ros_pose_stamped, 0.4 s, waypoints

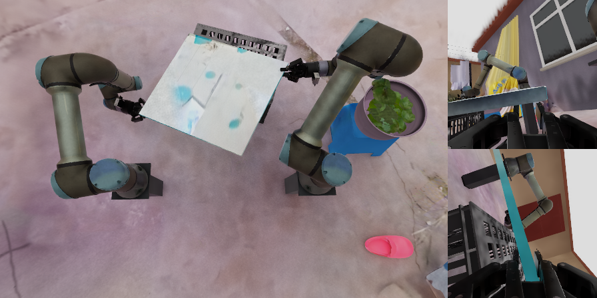R 535 -308 392, -5 100 -3, 31 4 95, 27. L 367 384 296, -40 -85 34, -92 36 -18, 29. Camera -140 -5 1465, 25 0 -97, -2 -100 0
right_pose: {position: {x: 0.5346, y: -0.3079, z: 0.3922}, orientation: {x: -0.096, y: -0.710, z: -0.686, w: 0.127}}
right_gripper: {position: 0.0266}
left_pose: {position: {x: 0.3665, y: 0.3844, z: 0.2956}, orientation: {x: 0.261, y: -0.513, z: 0.501, w: 0.646}}
left_gripper: {position: 0.0286}

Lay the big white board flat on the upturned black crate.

right_pose: {position: {x: 0.5425, y: -0.3105, z: 0.3933}, orientation: {x: -0.096, y: -0.710, z: -0.686, w: 0.127}}
right_gripper: {position: 0.0000}
left_pose: {position: {x: 0.3714, y: 0.3819, z: 0.3004}, orientation: {x: 0.260, y: -0.512, z: 0.500, w: 0.648}}
left_gripper: {position: 0.0290}
